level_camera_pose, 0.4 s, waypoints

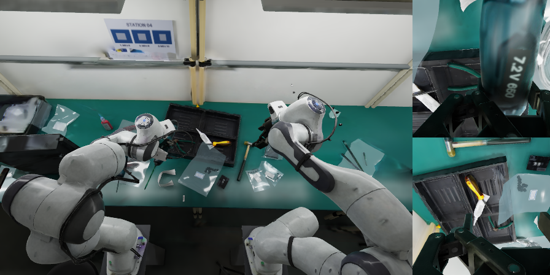R 249 859 502, -31 93 20, -41 6 -91, 82. L -192 1021 540, 7 97 21, -96 1 27, 52. Camera 1189, 2 87 50, 100 -2 0
R562715375469593520459506409082 L452755385507597521404501527052

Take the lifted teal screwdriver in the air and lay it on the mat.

R547719384468595497516502401082 L481746378520596519427502569012
